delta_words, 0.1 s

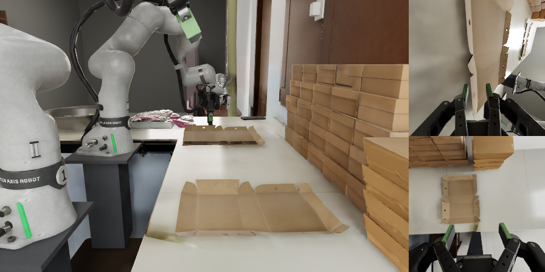R -14 -42 506, 46 89 0, -1 1 -100, 85. L 31 282 1430, 2 65 -76, 3 -76 -65, 36. Camera 340, 0 24 97, 100 0 0

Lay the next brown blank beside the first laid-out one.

R close 1 L right 3 down 10 near 6 tipaway 2 close 1
